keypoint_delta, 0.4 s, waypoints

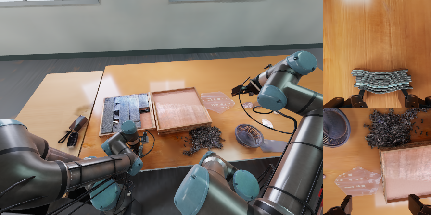R 406 513 517, -7 89 45, -100 -4 -6, 87. L -171 915 383, 0 100 0, 7 0 -100, 55. Camera 925, 0 76 64, 100 1 0

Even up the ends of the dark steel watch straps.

L506499501501500506501500497
